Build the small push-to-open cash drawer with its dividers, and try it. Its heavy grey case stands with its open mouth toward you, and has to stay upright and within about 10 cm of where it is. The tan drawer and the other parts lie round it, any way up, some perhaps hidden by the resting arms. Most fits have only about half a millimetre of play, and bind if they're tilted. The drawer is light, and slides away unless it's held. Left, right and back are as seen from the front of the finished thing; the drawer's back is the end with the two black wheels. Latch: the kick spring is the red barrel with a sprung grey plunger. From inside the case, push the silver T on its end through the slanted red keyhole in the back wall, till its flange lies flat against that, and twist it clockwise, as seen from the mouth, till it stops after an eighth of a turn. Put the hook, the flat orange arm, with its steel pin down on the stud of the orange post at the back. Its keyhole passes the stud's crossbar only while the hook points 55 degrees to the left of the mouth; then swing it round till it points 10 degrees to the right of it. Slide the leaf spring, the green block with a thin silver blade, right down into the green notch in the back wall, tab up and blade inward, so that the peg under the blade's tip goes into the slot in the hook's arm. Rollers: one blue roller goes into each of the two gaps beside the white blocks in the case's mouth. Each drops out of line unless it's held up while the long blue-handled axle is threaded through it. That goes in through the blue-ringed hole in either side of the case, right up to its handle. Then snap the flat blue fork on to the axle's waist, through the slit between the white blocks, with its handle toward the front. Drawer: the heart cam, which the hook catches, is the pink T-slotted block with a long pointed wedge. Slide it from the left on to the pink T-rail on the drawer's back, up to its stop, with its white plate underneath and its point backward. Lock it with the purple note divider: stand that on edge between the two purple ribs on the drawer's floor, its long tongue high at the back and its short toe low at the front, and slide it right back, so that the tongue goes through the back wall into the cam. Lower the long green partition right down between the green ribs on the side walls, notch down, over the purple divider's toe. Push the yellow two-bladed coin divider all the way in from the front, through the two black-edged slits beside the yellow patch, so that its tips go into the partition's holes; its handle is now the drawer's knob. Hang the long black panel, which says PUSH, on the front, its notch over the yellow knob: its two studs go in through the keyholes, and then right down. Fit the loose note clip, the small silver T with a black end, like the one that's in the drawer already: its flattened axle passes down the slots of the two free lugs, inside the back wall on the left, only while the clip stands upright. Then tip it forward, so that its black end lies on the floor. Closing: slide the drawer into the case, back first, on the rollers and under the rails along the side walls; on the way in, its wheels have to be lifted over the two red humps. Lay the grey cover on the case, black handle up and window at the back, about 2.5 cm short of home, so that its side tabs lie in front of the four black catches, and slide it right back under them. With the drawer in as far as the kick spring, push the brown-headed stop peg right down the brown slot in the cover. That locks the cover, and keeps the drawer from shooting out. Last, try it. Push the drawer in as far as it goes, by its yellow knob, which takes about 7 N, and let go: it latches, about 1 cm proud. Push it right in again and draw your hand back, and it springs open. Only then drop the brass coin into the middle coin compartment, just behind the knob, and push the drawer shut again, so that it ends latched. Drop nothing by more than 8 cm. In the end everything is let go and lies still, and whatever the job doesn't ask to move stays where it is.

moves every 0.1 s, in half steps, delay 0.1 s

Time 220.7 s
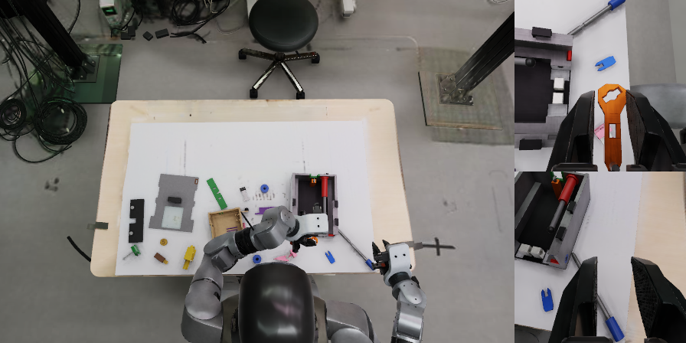C572 R582739283486558580598498519023e573706204 L544746283563575481499476403021e481719272

L511490475471490471490e479522479
L511484477468488467490e477522475
L513476481466484466490e477524473
L509470488466480464490e475524469
L506466496464474462490e472524465
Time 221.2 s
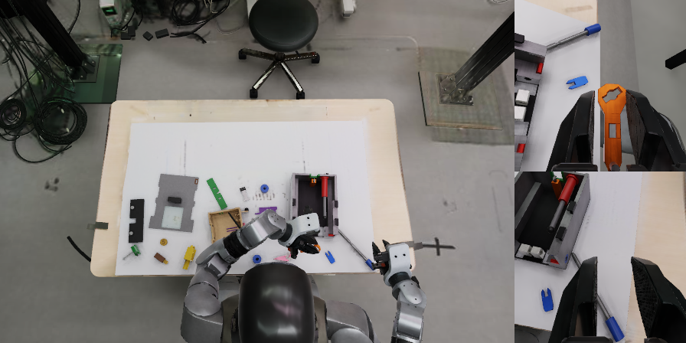C572 R582739283486558580598498519023e573706204 L546744278579555473502454411021e476724266

L502460504462468460490e470522461
L497454512462466458490e472520459
L489452525460462458490e472518457
L480450535460458460490e472516457
L470454541460456462490e472514455
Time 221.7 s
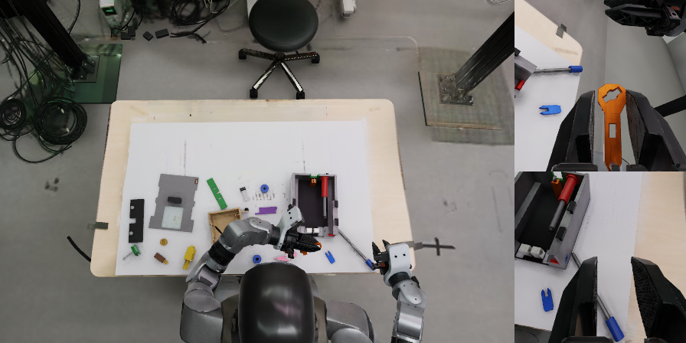C572 R582739283486558580598498519023e573706204 L545737280596524485507430429021e470729257

L462460546460454466490e472512455
L454466548460454468490e476510455
L448470551461454470490e478506457
L442476549463456472490e478504459
L440484545465460476490e480502463
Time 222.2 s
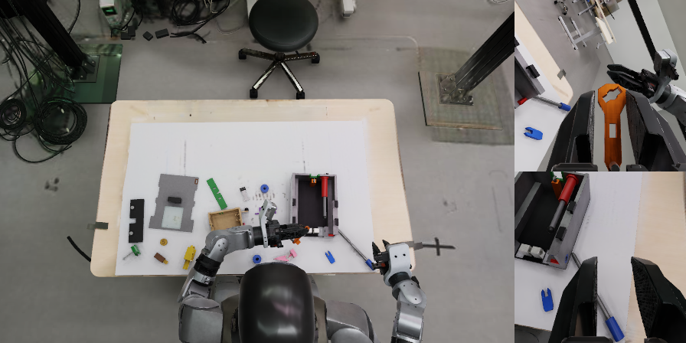C572 R582739283486558580598498519023e573706204 L535731291598503518510410457021e464731248

L442490541467464480490e482500465
L444494535469468481490e484500469
L449498526473474483490e487498473
L457500518477478487490e489498477
L469502512484484491490e491498482
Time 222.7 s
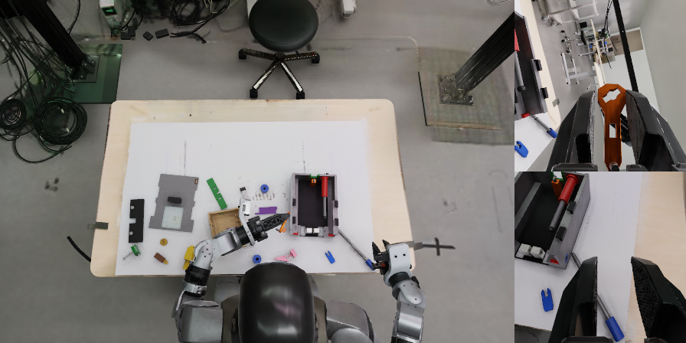C572 R582739283486558580598498519023e573706204 L522730301590497544506402482021e461731241

L480502505488490493490e493498488
L492500500494496496490e496500494
L498500496
L500502494
L502500494
